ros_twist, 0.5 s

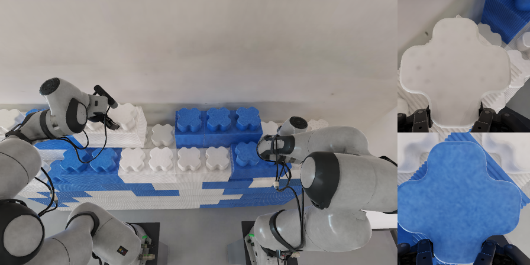R 367 -382 976, 0 -1 -100, -69 -72 1, 57. L 465 383 1176, 23 -21 -95, -71 -70 -2, 57. Camera -80 21 2019, 50 -3 -86, -2 -100 2

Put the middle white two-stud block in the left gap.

right_twist: {linear: {x: 0.001, y: -0.002, z: -0.069}, angular: {x: 0.00, y: 0.00, z: 0.00}}
right_gripper: {position: 0.017}
left_twist: {linear: {x: -0.237, y: 0.035, z: 0.018}, angular: {x: 0.01, y: 0.01, z: 0.00}}
left_gripper: {position: 0.016}
